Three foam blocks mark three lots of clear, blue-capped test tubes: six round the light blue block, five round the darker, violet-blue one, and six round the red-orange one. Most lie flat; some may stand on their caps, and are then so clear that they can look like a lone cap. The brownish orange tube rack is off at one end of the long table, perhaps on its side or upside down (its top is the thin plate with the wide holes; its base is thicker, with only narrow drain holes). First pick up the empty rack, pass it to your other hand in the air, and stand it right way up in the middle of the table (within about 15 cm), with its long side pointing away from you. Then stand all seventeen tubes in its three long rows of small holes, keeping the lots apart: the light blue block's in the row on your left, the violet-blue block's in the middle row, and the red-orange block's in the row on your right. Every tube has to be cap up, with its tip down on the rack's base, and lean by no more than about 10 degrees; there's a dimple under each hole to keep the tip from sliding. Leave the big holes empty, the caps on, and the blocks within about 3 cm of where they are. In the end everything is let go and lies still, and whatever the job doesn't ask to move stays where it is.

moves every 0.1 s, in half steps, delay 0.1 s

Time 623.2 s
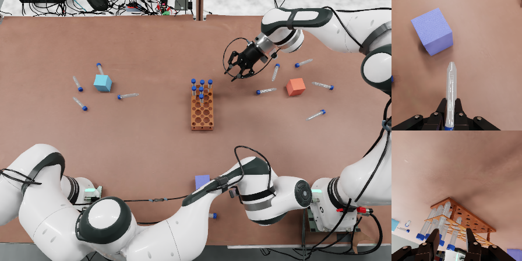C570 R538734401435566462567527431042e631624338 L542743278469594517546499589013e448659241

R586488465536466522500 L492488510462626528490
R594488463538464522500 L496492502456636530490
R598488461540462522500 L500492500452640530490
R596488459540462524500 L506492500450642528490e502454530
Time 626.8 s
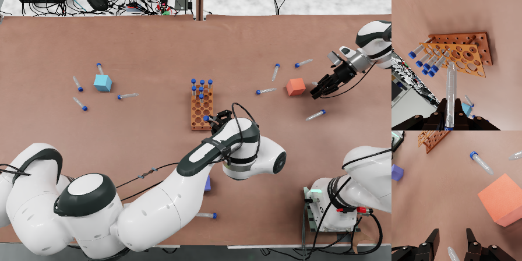C570 R633738378436569467519556581042e666608315 L513717344450558564462551423013e445639249

R552512474530470516500 L500478566498530524490e496470530
R556514472534468518500 L500478572496532528490
R560520472538462520500e522502488 L500482576494536534490
R558522472540462522500 L500486572494536536490
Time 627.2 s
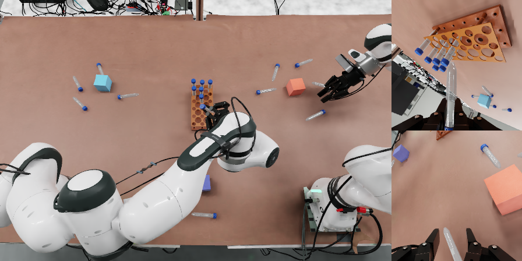C570 R643740375437570467504545589042e669608313 L508713354448550570445543428013e446638250

R538520480530470518500 L508492550494528526490
R526520482530472518500 L514496540494528526490
R518522486528472516500 L518498536496528526490
R514524488528472516500 L522498534496526524490
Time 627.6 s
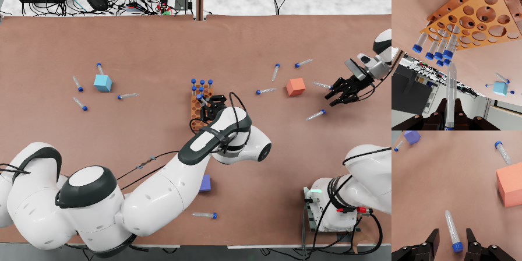C570 R651741372437571468488532594042e671608312 L504712363447542574431530434013e446638252

R512528490528472516500 L522504532496526524490
R508528494528474518500 L526506530496524524490
R504530496526476516500 L528508528498524522490
R502530500526478516500 L530508524500522520490
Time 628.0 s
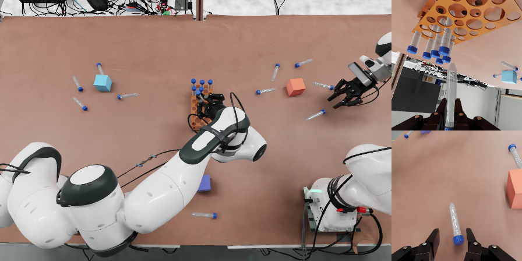C570 R654743370438571468475521595042e673609311 L502713367448537577423517439013e447638253

R496530502528476516500 L532512522500524524490
R494530504532472518500 L534516520500526530490e510516518
R490528506532474516500 L536518518500524530490
R488524506526480514500 L538516514500520520490
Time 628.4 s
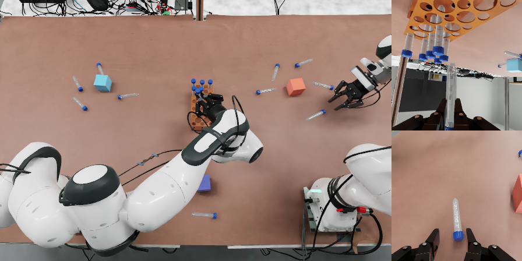C570 R656745369438571468464511593042e674610311 L501714369448531580417505444013e447640253

R486520506518488510500 L538508512502514510490
R486516506514492508500 L538500510502512502490
R486514506512494508500 L540496508502512500490
R486514506510494508500 L540496508502510498490
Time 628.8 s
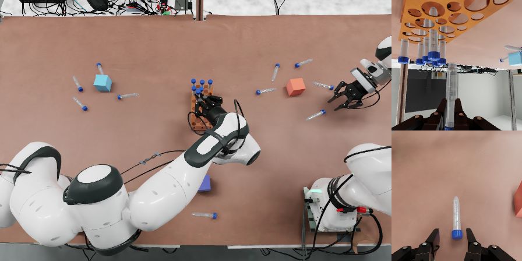C570 R656746369438571468460506591042e676610311 L501716369448528581415499447013e448641253

R486514506510496508500 L540496508502510498490
R488512504508498506500 L536500506500508498490
R492510502506498504500 L526502506500506496490
R496504500 L516504504
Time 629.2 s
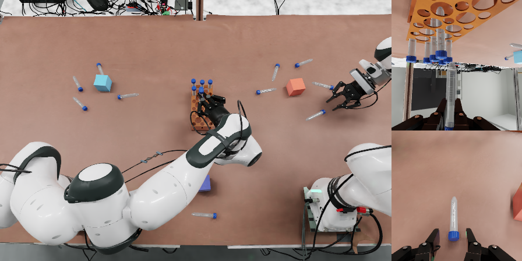C570 R655748370436571470458501591042e677611311 L505715370451527583414498450013e448641254

L506502502
hold
L498500496
L496500496
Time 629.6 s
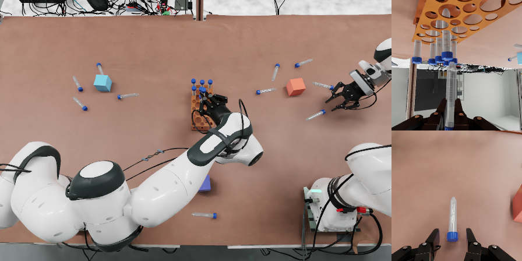C570 R654748370436570470457500590042e678612311 L506715371452527584413499451013e449642255

L496500496
L496500498
L496498498
L496498498
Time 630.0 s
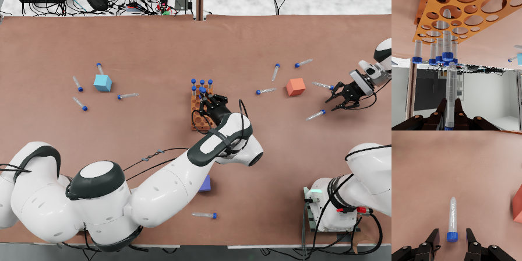C570 R654748370436570470457499590042e678612311 L506715370453527584413500451013e449642255

L496498498
L496498498
R496512496 L496528494
R490526492 L494558492
R488528490 L496564492
R482536486 L498564498
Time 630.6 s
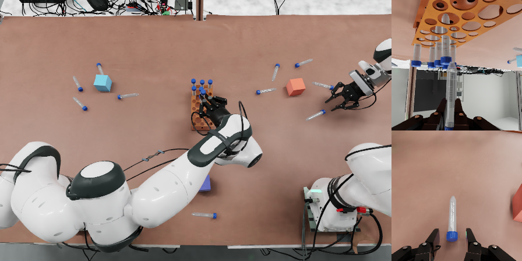C570 R654749370436571471458499591042e678612311 L506718369453528584413500451013e449642255

R480542486 L500558506
R482542488e526526508 L502548512
R484542490e530528508 L504538512
R486532496 L506528512
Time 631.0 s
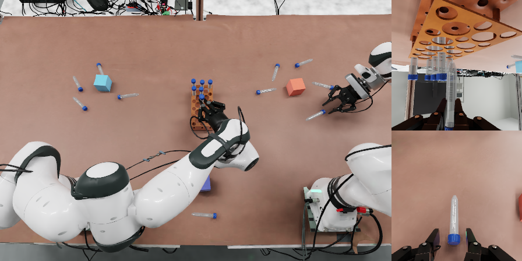C570 R652753368437572470457500590042e678612311 L505725368453528584413500451013e449644255

R488522500 L508520510
R492514502 L508516508
R494510502 L508516508
R496510502 L508516508
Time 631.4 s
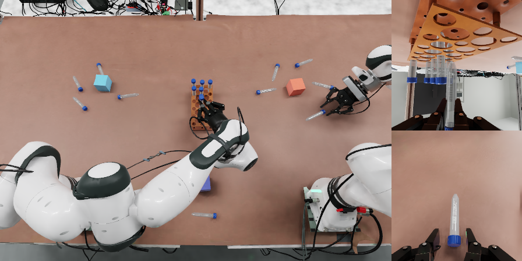C570 R651755367437572470456499590042e680614312 L505726368453528584413500451013e450646255

R496508502e526516496 L508518508
R498510504e524516496 L506520506
R498508504 L504518504
R500508504 L502516500
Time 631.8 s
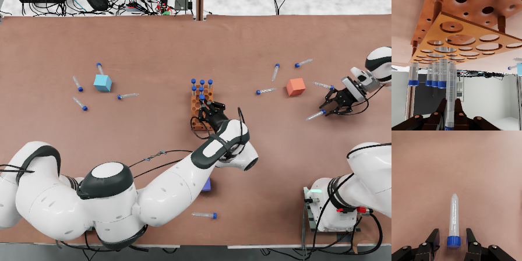C570 R651757367436571470457500590042e682616311 L506728369453527584413500451013e451648256

R502506504 L500516498
R502504504 L500518498
R502504504 L500518498
R502502504e510508498 L500522498
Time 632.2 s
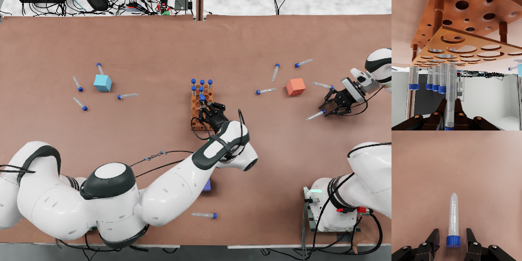C570 R651758367436571470458500591042e684617311 L506731369453527584413500451013e451650256

R502502504e512508498 L500526498
R502500504 L500534500
R502500504 L500538500
R502500504 L500532500
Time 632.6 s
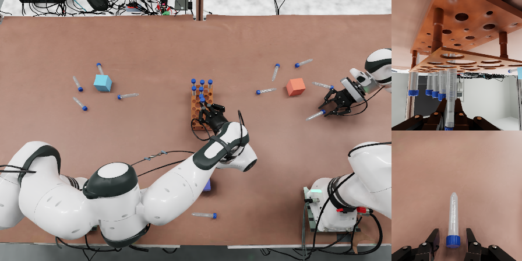C570 R651758367436571470458500591042e685617311 L506734369453527584413500451013e452652257

L500530500
L500524498
L500522498
L500522498
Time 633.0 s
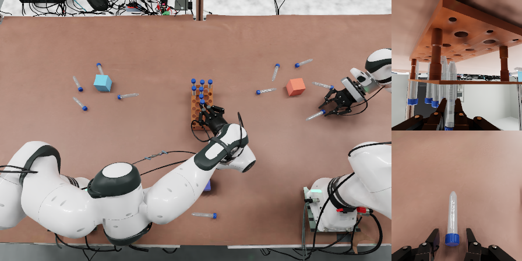C570 R651758368436571471458500591042e686618311 L506739369453527584413500451013e453655257

L500522498
Re508504496 L500522500e504510514
Re510506496 L500518500e504506512
L500510500
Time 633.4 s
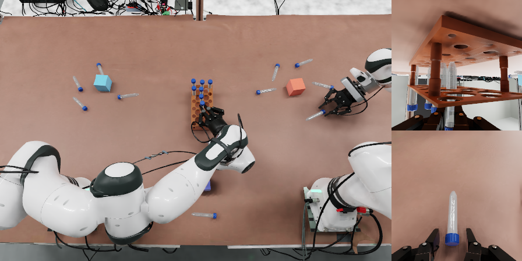C570 R651758368437571470457500590042e686618311 L506742369453527584413500451013e453657258

hold
R504500498500500502460 L500494500502500500516
R504500498500500502460 L500494500504500502516
R502498498500500500460 L500494500504500502516
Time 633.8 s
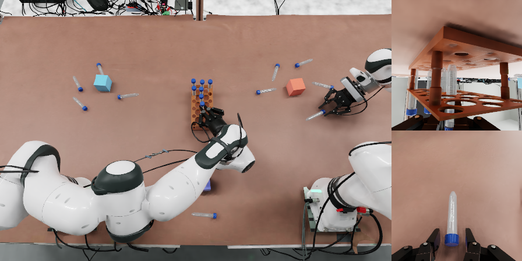C570 R651758368436571470457500590032e687618310 L506743369453528583413500451017e453657259

R498498500500500500476 L498494500502500502508
R498498500500500500480 L498494500
R498498498500500500480 L498494500
R500500498500500500480 L498496498
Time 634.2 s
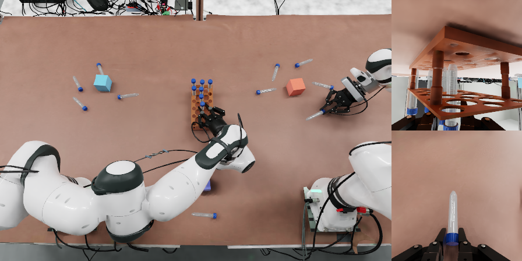C570 R651758368436571470458500591020e687619310 L506743369453528584413500451029e453657259

hold
hold
hold
hold
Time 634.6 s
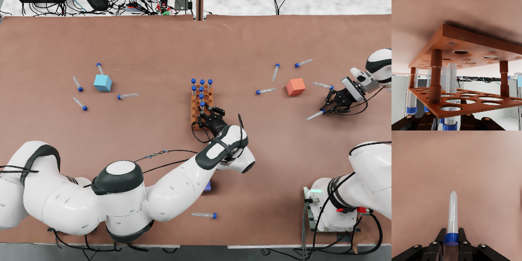C570 R651758368436571470458500591020e687619310 L506743369452527584413500451029e453657259

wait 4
R500482498 L510484480
R500464498 L522470460
R500446502502492490490 L526462448488502510513
R502432506504486480490 L522460442476502522513
R506414512506476466490 L516462430464504530512
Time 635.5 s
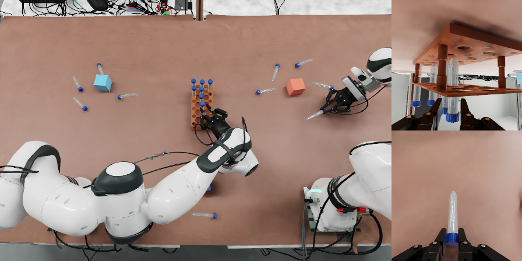C570 R650755368436570469456499590020e686617309 L509740365452526584413498451035e453656258

R508404512508470456490 L512464424456502534500
R508400516512464450490 L509472416452502534500
R508402518514462448490 L507478410448502534500
R506408524518462450490 L507490406446504532500
